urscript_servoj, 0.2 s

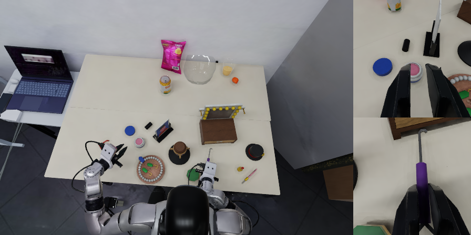R joints -3 -32 41 -46 59 29 -80, 229 -115 41, 79 -13 -60, -16 -99 0, 12. L joints 17 58 48 -20 -45 44 -53, 257 284 173, 77 -48 -42, -52 -85 0, 16. Camera 56 42 1001, 40 2 -92, 7 -100 1
servoj([-0.0514, -0.5604, 0.7170, -0.7959, 1.0210, 0.5112, -1.3924]) # right
rq_move(219) # right
servoj([0.2932, 1.0070, 0.8435, -0.3466, -0.7928, 0.7726, -0.9209]) # left
rq_move(206) # left

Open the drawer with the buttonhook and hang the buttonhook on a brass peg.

servoj([-0.0365, -0.6557, 0.6603, -0.8150, 1.0724, 0.5048, -1.3061]) # right
rq_move(255) # right
rq_move(201) # left
